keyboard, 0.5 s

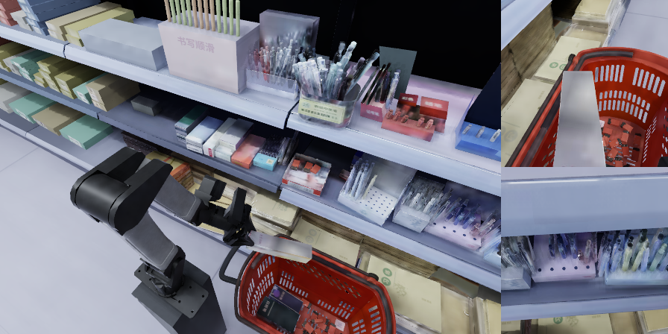R 492 475 214, 43 65 63, 84 -2 -55, 73. L -4 721 390, 88 47 -11, -14 4 -99, 33. Camera 1287, -1 73 68, 100 1 0

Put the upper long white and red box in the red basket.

L> d30 f51 s18 e4 j5 x11
